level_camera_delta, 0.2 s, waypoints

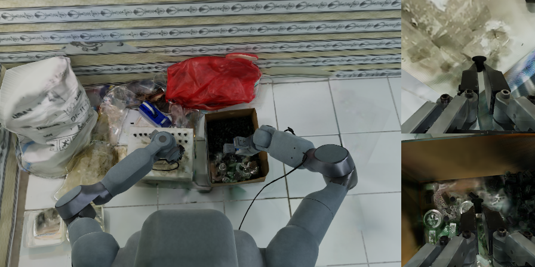R 119 1451 386, -46 89 -4, -5 2 100, 8. L -87 1412 377, 14 99 9, 69 -16 70, 8. Camera 1552, 0 94 33, 100 0 0

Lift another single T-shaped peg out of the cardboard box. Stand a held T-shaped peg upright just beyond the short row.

R476473497499511504495 L498493496515511507496
